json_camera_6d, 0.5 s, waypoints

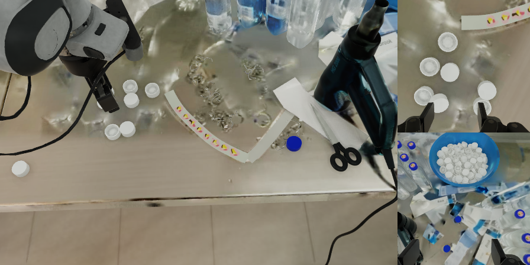R 463 -216 417, 8 -1 100, 99 -8 -8, 89. L -176 -70 776, 10 46 88, 41 79 -46, 58. Camera 700, -10 -47 -88
{"right": {"position": [0.463, -0.216, 0.417], "rotation": [-0.082, -0.997, -0.002, 0.993, -0.082, -0.082], "gripper": 0.089}, "left": {"position": [-0.176, -0.070, 0.776], "rotation": [0.908, -0.406, 0.105, 0.406, 0.789, -0.460], "gripper": 0.058}}

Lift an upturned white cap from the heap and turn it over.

{"right": {"position": [0.463, -0.216, 0.417], "rotation": [-0.082, -0.997, -0.002, 0.993, -0.082, -0.082], "gripper": 0.089}, "left": {"position": [-0.098, -0.105, 0.814], "rotation": [0.931, -0.353, 0.093, 0.353, 0.810, -0.469], "gripper": 0.058}}
